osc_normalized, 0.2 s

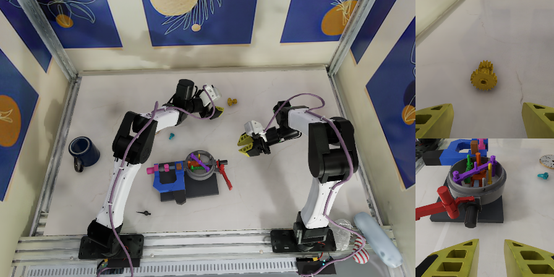R 297 -125 109, -12 90 -41, 99 13 -1, 19. L 540 -61 47, 38 -83 -41, -92 -35 -14, 56. Camera -175 -7 977, 51 0 -86, -3 -100 -1

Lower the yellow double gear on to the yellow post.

[0.000, 0.000, 0.000, 0.000, 0.000, 0.000, 0.61, 0.044, -0.064, -0.014, -0.055, 0.095, -0.031, -0.23]
